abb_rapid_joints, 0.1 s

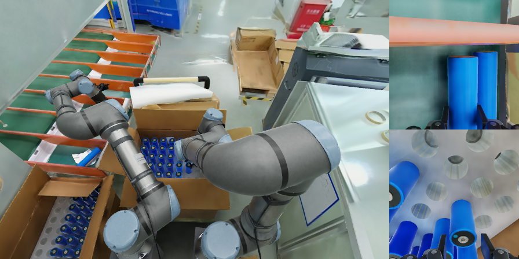R joints -64 -98 -131 -48 112 70, 363 -22 167, -26 29 -92, -73 -69 -1, 44. L joints -48 -160 -34 -94 72 46, 736 531 72, -1 -43 -90, -2 -90 43, 34. Camera -124 -67 1063, 62 4 -79, 10 -99 3
T_ROB_R: MoveAbsJ [-64.2,-97.8,-130.7,-48.0,112.1,70.4], vmax, fine, tool0;
T_ROB_R: g_MoveTo 44.0;
T_ROB_L: MoveAbsJ [-48.1,-160.3,-34.0,-93.9,72.1,46.2], vmax, fine, tool0;
T_ROB_L: g_MoveTo 34.0;

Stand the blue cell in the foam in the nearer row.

T_ROB_R: MoveAbsJ [-64.2,-89.7,-125.6,-60.5,112.5,69.8], vmax, fine, tool0;
T_ROB_R: g_MoveTo 43.7;
T_ROB_L: MoveAbsJ [-52.0,-147.5,-46.3,-82.7,82.6,39.8], vmax, fine, tool0;
T_ROB_L: g_MoveTo 0.0;
